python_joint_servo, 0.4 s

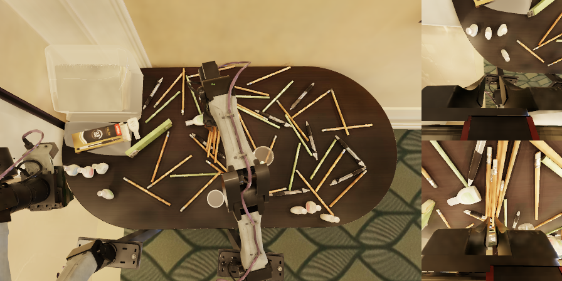R joints 18 141 130 -76 1 18, 432 -81 50, 6 1 -100, 1 -100 -1, 12. L joints 25 67 68 -76 4 18, 173 311 173, 25 3 -97, 12 -99 0, 36. Camera 195 -85 822, 24 2 -97, 8 -100 0
right.servo_j([0.316, 2.457, 2.269, -1.323, 0.015, 0.308])
right.gripper.move(0.012)
left.servo_j([0.445, 1.178, 1.179, -1.326, 0.075, 0.312])
left.gripper.move(0.036)

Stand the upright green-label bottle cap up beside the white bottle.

right.servo_j([0.322, 2.436, 2.175, -1.321, 0.010, 0.307])
right.gripper.move(0.011)
left.gripper.move(0.037)
